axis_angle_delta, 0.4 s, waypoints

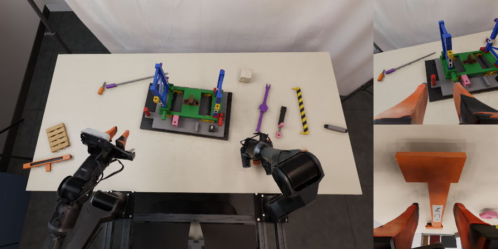R 197 -327 29, 5 -57 -82, 100 8 0, 48. L 214 234 296, 84 -26 -48, -30 -95 -1, 30. Camera 2 -3 980, 33 3 -94, 2 -100 -3

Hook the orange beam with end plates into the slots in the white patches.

right position: 0.2 -1.0 -1.4; rotation: 0.46 0.30 0.84 0.6; gripper: 4.8
left position: 0.0 0.1 0.1; rotation: -0.12 0.06 0.99 0.2; gripper: 3.1
